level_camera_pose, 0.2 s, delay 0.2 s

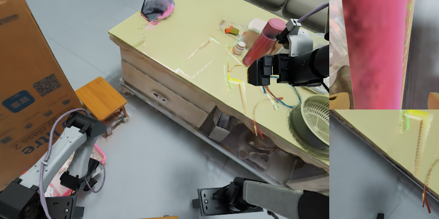R 314 327 302, -5 88 47, 100 0 9, 94. L -289 998 150, -16 96 24, 71 28 -64, 59. Camera 1069, 10 86 49, 99 -11 0
R579582325495588547600500509094 L428750287484596524571528436059

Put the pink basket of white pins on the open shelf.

L427752287486596523571526435058
